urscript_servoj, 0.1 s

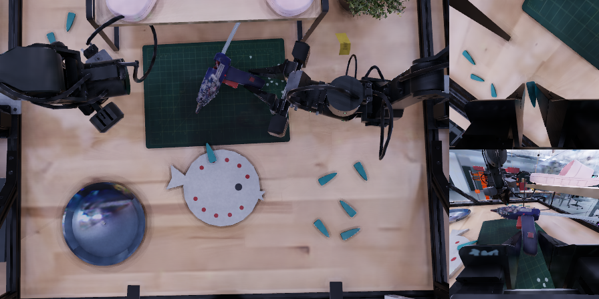R joints -2 115 21 80 17 2, 62 -59 77, 32 92 -22, 95 -32 3, 26. L joints 8 83 43 -51 -11 -31, 57 256 53, 18 4 -98, -77 -62 -16, 14. Camera -115 -5 844, 6 0 -100, -2 -100 0
servoj([-0.0300, 2.0054, 0.3668, 1.4037, 0.2951, 0.0410]) # right
rq_move(173) # right
servoj([0.1466, 1.4546, 0.7454, -0.8873, -0.1864, -0.5459]) # left
rq_move(209) # left

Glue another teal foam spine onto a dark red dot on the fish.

rq_move(255) # right
servoj([0.0066, 1.6094, 0.9466, -0.8319, -0.3130, -0.7556]) # left
rq_move(232) # left
